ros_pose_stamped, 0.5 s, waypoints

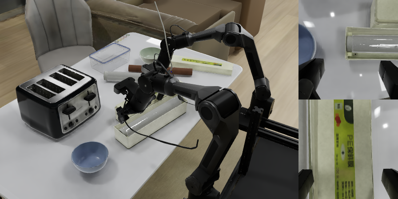R 405 -60 87, 13 39 -91, 96 -28 1, 88. L 324 201 175, 46 -11 -88, -26 -97 -1, 71. Camera -233 948 939, 43 -67 -60, -84 -54 0
right_pose: {position: {x: 0.4047, y: -0.0601, z: 0.0873}, orientation: {x: -0.782, y: -0.587, z: -0.170, w: 0.119}}
right_gripper: {position: 0.0875}
left_pose: {position: {x: 0.3239, y: 0.2013, z: 0.1755}, orientation: {x: 0.961, y: -0.127, z: 0.243, w: 0.028}}
left_gripper: {position: 0.0708}

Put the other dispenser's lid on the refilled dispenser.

right_pose: {position: {x: 0.4017, y: -0.0564, z: 0.0841}, orientation: {x: -0.781, y: -0.589, z: -0.166, w: 0.125}}
right_gripper: {position: 0.0564}
left_pose: {position: {x: 0.3255, y: 0.2011, z: 0.1749}, orientation: {x: 0.961, y: -0.126, z: 0.244, w: 0.027}}
left_gripper: {position: 0.0704}
